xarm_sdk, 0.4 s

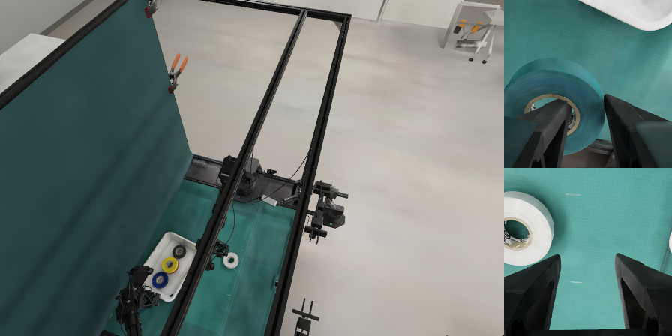R -1 -21 98, -1 -1 -100, 100 8 -1, 39. L 188 282 129, -1 0 -100, -95 -30 1, 22. Camera -314 368 1459, 17 -55 -82, -95 -30 0
right.set_servo_cartesian([-0.9, -20.7, 97.8, -179.5, 0.8, 94.6])
right.set_gripper_position(503)
left.set_servo_cartesian([187.7, 281.9, 129.4, 179.5, 0.1, -72.5])
left.set_gripper_position(290)

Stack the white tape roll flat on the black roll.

right.set_servo_cartesian([-63.1, -32.7, 101.8, -179.6, 0.3, 98.0])
right.set_gripper_position(510)
left.set_servo_cartesian([187.6, 281.9, 129.3, 179.5, 0.1, -72.6])
left.set_gripper_position(0)
